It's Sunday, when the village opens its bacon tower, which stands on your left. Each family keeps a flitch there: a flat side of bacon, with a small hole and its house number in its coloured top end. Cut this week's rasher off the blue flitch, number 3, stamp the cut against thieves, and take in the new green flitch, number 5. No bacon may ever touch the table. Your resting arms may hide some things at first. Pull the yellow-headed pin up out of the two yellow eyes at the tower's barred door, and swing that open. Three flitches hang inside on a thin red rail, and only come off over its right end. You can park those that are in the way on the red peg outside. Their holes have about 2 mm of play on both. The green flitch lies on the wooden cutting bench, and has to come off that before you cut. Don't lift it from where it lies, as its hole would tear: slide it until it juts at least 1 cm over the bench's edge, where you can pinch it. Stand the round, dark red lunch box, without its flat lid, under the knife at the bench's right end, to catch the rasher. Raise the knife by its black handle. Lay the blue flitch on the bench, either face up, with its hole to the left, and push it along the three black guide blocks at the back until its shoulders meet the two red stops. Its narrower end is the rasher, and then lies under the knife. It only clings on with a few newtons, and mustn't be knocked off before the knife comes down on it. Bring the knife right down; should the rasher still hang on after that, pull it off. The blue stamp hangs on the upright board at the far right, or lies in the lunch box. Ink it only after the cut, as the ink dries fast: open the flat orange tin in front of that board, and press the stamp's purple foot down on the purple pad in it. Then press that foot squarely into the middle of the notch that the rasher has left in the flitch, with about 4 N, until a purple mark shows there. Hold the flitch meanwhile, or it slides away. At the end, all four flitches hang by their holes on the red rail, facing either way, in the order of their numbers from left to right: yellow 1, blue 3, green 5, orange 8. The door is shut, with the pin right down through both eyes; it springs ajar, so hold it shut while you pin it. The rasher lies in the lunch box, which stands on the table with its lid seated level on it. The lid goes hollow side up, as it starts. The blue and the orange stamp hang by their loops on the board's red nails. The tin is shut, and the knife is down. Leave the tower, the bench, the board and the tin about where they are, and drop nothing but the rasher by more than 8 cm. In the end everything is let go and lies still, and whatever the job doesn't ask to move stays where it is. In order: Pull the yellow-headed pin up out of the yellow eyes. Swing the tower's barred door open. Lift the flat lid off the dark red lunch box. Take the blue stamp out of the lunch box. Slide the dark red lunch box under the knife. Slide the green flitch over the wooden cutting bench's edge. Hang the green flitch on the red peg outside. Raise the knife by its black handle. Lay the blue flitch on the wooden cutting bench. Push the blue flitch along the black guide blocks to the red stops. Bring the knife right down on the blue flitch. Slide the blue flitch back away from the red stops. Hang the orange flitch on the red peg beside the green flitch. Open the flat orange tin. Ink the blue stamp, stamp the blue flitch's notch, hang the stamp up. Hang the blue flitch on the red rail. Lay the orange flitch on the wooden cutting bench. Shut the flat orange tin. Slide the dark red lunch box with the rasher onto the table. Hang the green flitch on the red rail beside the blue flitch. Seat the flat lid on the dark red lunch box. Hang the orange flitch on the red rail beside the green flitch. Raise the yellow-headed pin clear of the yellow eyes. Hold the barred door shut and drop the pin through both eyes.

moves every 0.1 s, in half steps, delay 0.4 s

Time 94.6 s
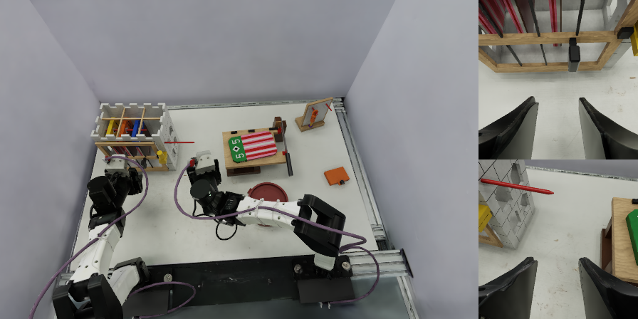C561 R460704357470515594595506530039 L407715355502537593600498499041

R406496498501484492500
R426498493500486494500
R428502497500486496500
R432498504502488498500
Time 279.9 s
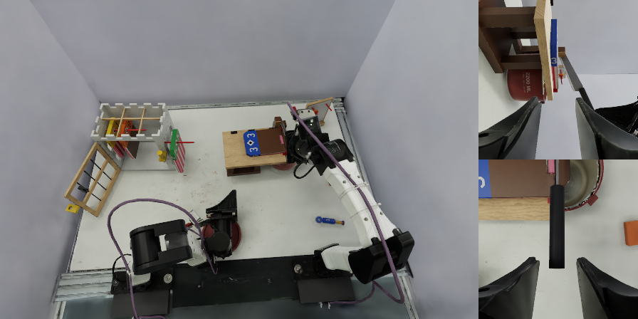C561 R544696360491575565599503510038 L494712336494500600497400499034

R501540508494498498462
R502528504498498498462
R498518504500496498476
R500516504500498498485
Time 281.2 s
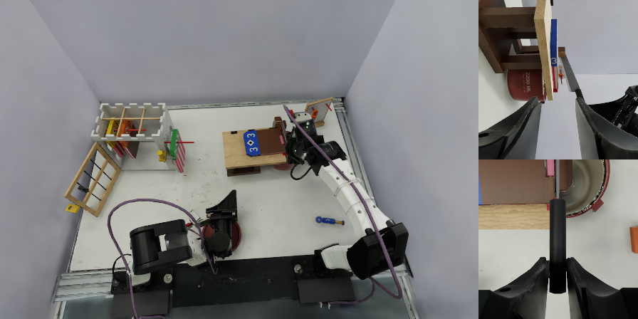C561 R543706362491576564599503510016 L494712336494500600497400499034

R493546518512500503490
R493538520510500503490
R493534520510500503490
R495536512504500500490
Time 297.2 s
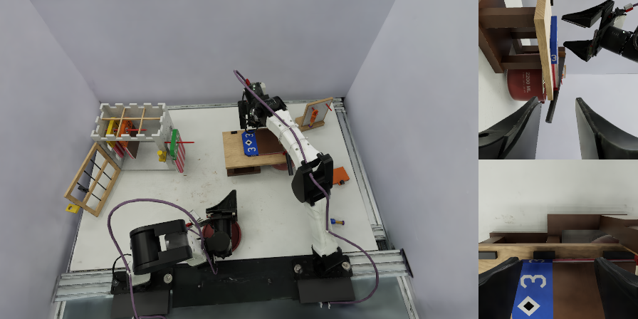C561 R512717405492579561599502510073 L494712336494500600497400499034

R505490458
R506490438
R505492422494500500500
R505494416490500499500
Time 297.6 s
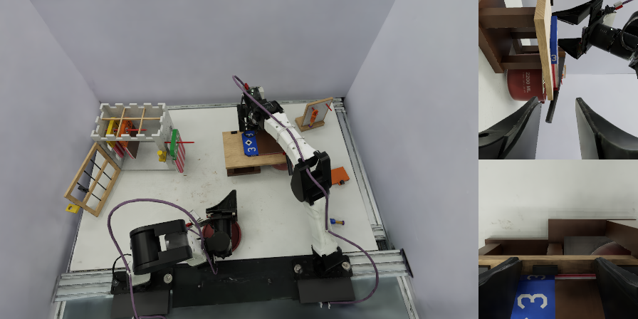C561 R511721407492577563599503510073 L494712336494500600497400499034

R503496416490500499500
R507500418490498499500
R509502418488498497500
R509502426488498497500
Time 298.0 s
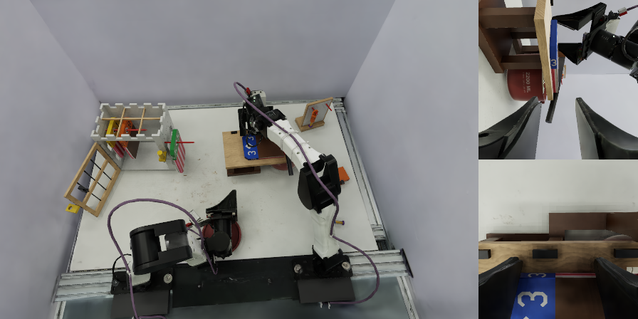C561 R511720400491575565600503509073 L494712336494500600497400499034

R510504433488498497500
R512506441486498497500
R512508445486498497500
R513508455482496495500
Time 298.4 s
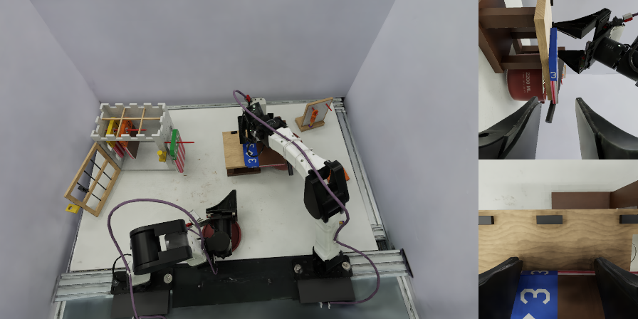C561 R511720392491575566599504509073 L494712336494500600497400499034

R515508461480496493500
R521494461473496490500
R527478458467498486500
R513450483480496493500
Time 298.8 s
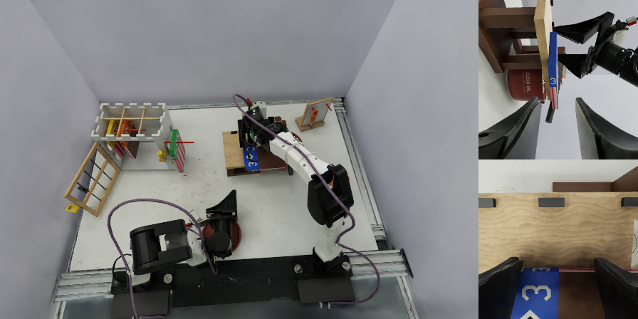C561 R511719389491574566599504509073 L494712336494500600497400499034

R499430508496498502500
R497444508
R500464504
R504488494
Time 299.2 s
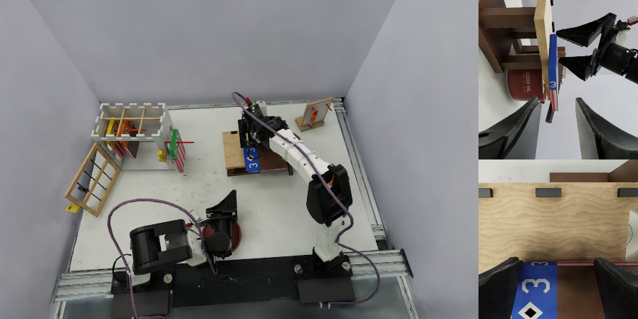C561 R512716387494579560600501509073 L494712336494500600497400499034

R506498492494498500500
R506496494
R504494496
R502494498
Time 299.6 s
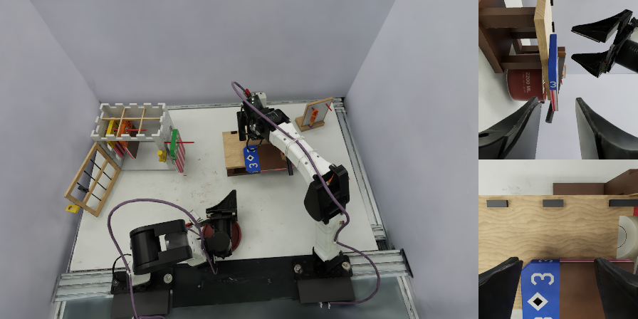C561 R511710388492578562600502510073 L494712336494500600497400499034

R500492500
R502494502
R504498502
R504500502
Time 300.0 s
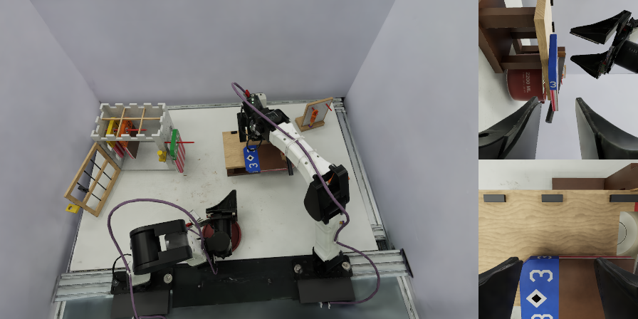C561 R511710387492579561599502510073 L494712336494500600497400499034

R504500502
R504500502
hold
hold
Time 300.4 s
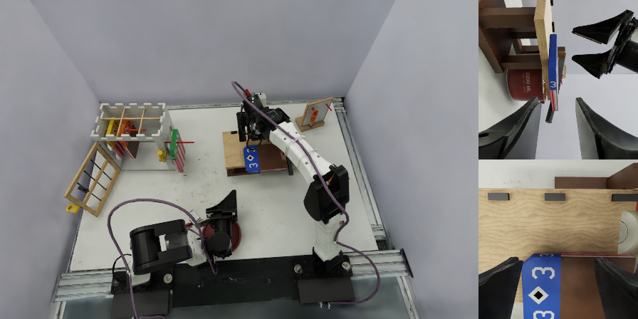C561 R511709387491579560599503511073 L494712336494500600497400499034

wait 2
R503488510510494503500 L488496499501504514500
R509478519520490507500 L474494498500508528500
R532476508524490508500 L446490499500508538500
R553468491528490508500 L426480501501506540500
R551448487529490510500 L428480505502504534500
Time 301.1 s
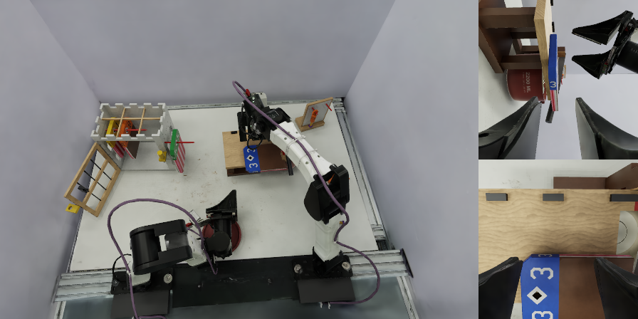C561 R512709387491579561599503511073 L494712336494500600498400499034

R553438485533488512500 L431490506500506536500
R555446485533486512500 L436494504500508538500
R553466481527488510500 L442498502498508536500
R558476478528486508500 L448502503498508538500
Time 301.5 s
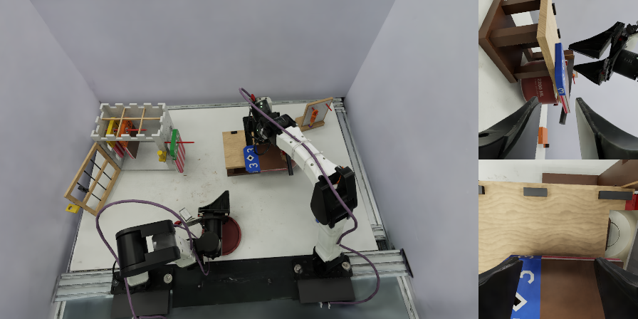C561 R520713385490577563599502514073 L484711336496499600516401500034

R558476478529484510500 L452510505495510540500
R560480474530484508500 L452518505495510544500
R562478474532484508500 L449520507493512546500
R560478476534482508500 L454522505493514548500
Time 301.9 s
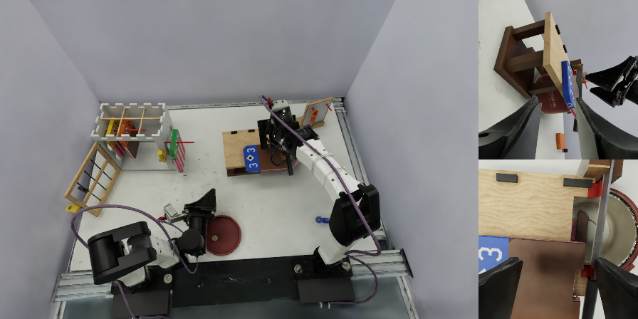C561 R531709382485570570598503518073 L474708337497499600528404500034

R560486474532480508500 L453524507493514548500
R560492472530480508500 L453526507493516550500
R558494472532480508500 L453528509493516550500
R554498469532478506500 L455526509493518548500
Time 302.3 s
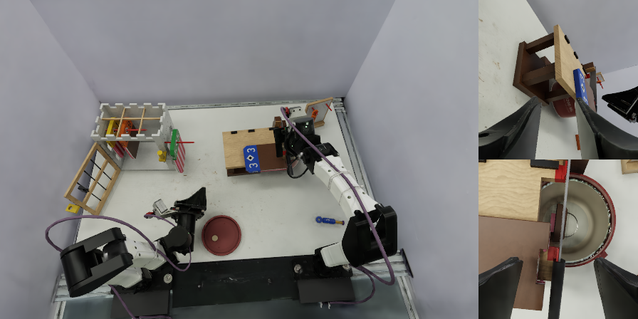C561 R544711377482563575598503521073 L465708338499500600543410500034

R554498469532476506500 L455522511495518546500
R554496473534476504500 L457522513495518546500
R552496475534476504500 L459520513497518546500
R550500473534476502488 L459514513499518544500
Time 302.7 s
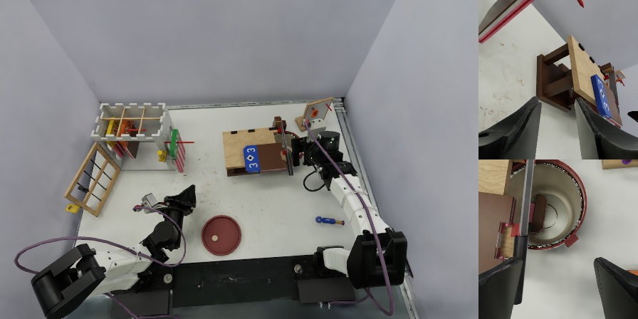C561 R558714371478556580597504524073 L455708341501500600558419499034

R550502473534476500488 L459508513501518542500
R552502473534476498491 L457502515503518540500
R525496484528478498500 L479502509502516530500
R523498483528478496485 L481496511506516530500
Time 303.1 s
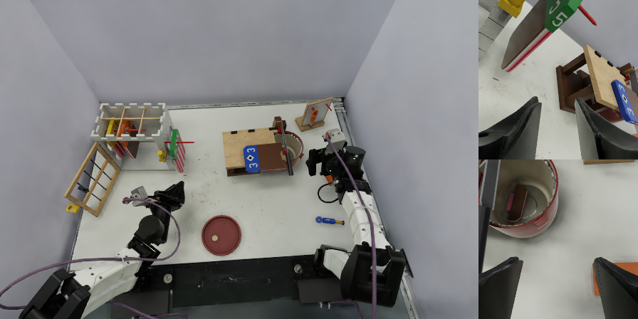C561 R571717366474547584596504527070 L445708345503500600572431498034

R527508482526478496485 L477484515510514529500
R546524473524480498489 L456472523514508531500
R537524478520484497500 L467466520516506525500
R531526484518486497491 L472454524520510527500
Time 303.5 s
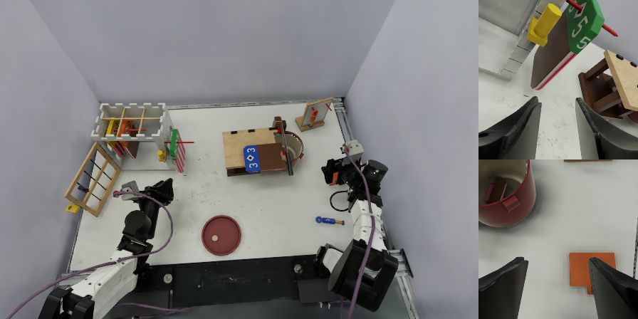C561 R581719363471538588595500531057 L438709347505501600582442496034

R529526488518488497491 L470444532524510530500
R545534487518494497494 L451438541526506534500
R539530486514496499500 L464436534526506528500
R524534494512498499500 L462442538526508534505
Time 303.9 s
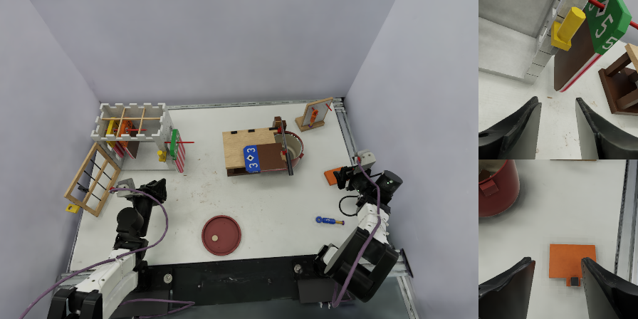C561 R592723360471532590595497531044 L430712349506503600588453496034

R516534503510500501500 L453444543526506538505
R516544505506502502500 L441452552523504542500
R500548502501500508500 L436458556521504543500
R482540499497496510500 L438462554519504543500
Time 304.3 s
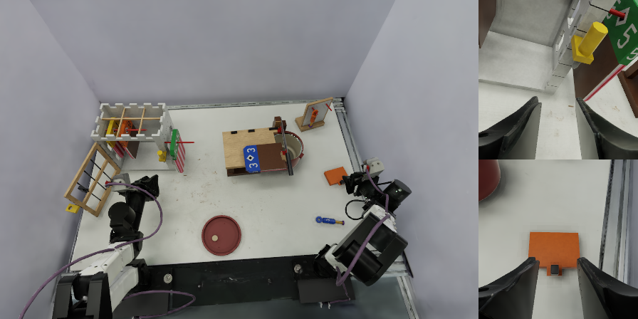C561 R601729358474529592596496528038 L422711353505502600593464496035

R466538494495494512500 L434460558519504545500
R466528494495494512500 L453462547518504537500
R470522494497494510500 L451470549514502529500
R472512496499494510500 L449476551513498523500
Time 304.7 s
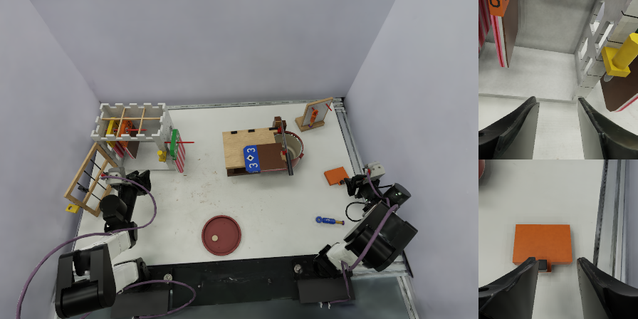C561 R604736359475529593596497526038 L411713360503503600598479498039

R474508496499494508500 L436484558509494519500
R472506496499494508500 L451480545511494515500
R472506496499494508500 L469474546511496511500
R474506496499496508500 L481470549513498509500
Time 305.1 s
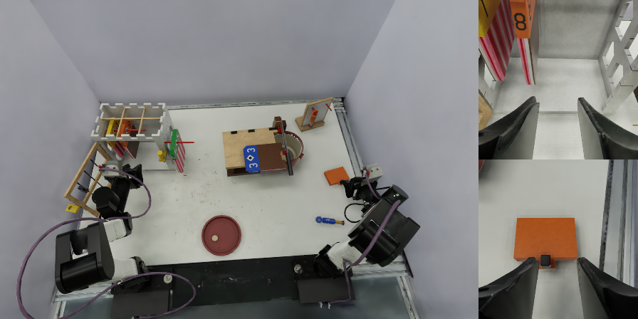C561 R603739359475530592596500527038 L403714367502504600600491498039

R482502497502496506500 L482468555514498507500
R490498499 L487470551512498507500
R496496502 L491472544512498507500
R500498500 L496470538512500507500
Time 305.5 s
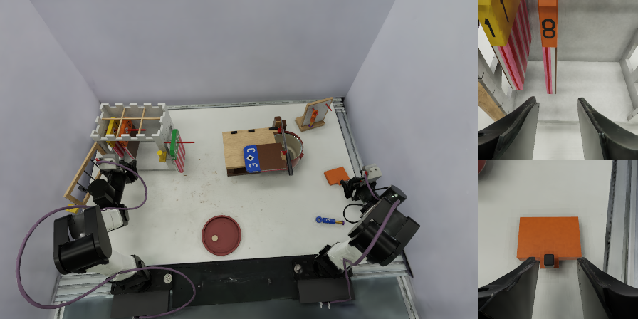C561 R601740358473530591596502527038 L397716373500505600600494501039

R500500500 L496476536510500505500
L494478528510498505500
L498478528510500505500
L500478528510500505500
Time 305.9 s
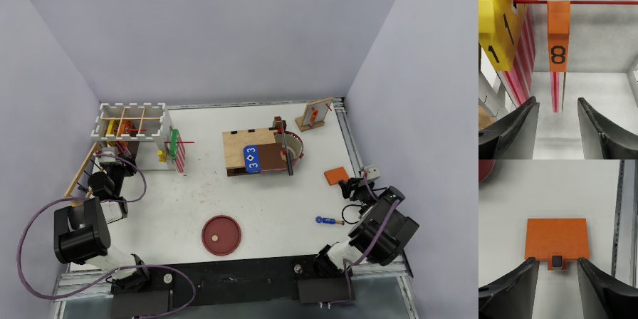C561 R600740358472529592596503529038 L396715379500504600600495501039

L500474530510500505500
L498474526510500505500
L497476520510500505500
L495482514508498503500
